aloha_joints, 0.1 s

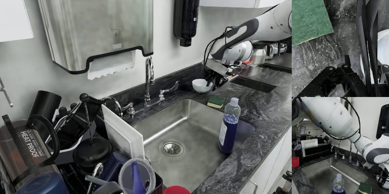R joints -39 59 9 -69 1 139 53, 691 -419 192, 24 1 -97, 97 0 24, 39. Camera 167 522 668, 67 -57 -47, -66 -75 -2
[-0.681, 1.026, 0.154, -1.205, 0.016, 2.425, 0.933, 0.44]

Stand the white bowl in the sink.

[-0.667, 1.052, 0.145, -1.177, 0.009, 2.443, 0.944, 0.45]
